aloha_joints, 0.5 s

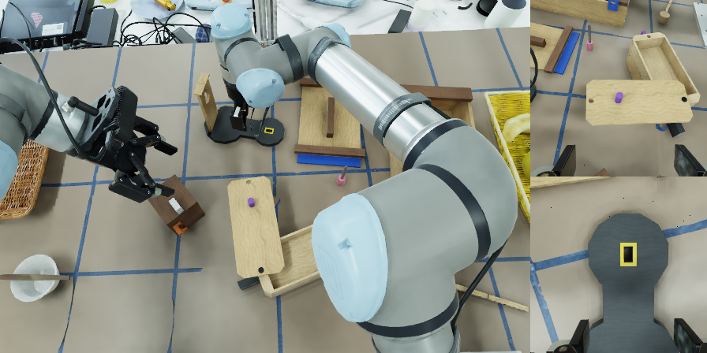R joints 113 -38 56 -108 -91 127, 693 65 62, 0 0 -100, -97 24 0, 74. L joints -77 -84 -111 -87 55 102, 439 179 271, -5 -60 -80, -99 -6 11, 84. Camera 174 -3 817, 41 3 -91, -3 -100 -4
[-1.347, -1.473, -1.941, -1.526, 0.954, 1.780, 0.96, 1.971, -0.671, 0.975, -1.887, -1.585, 2.213, 0.85]

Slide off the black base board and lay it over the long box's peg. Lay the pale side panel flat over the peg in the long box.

[-1.324, -2.135, -1.306, -1.913, 0.752, 2.270, 0.96, 1.971, -0.671, 0.975, -1.887, -1.585, 2.213, 0.84]
